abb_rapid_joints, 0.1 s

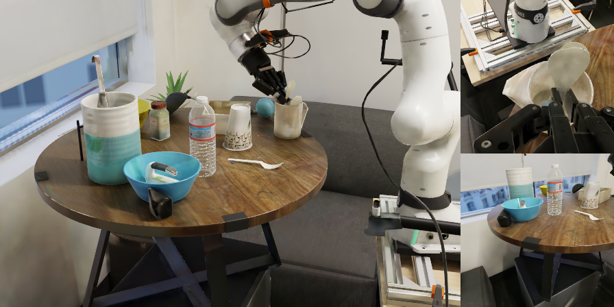R joints -38 16 16 -96 1 64 8, 385 -153 106, -65 35 -67, 47 88 0, 13. Camera 230 1366 590, 18 -90 -39, -98 -20 0
MoveAbsJ [-38.3,15.5,16.1,-95.8,1.2,64.3,8.4], vmax, fine, tool0;
g_MoveTo 12.9;

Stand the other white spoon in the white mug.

MoveAbsJ [-38.4,14.7,16.0,-96.4,1.2,64.5,8.6], vmax, fine, tool0;
g_MoveTo 0.1;
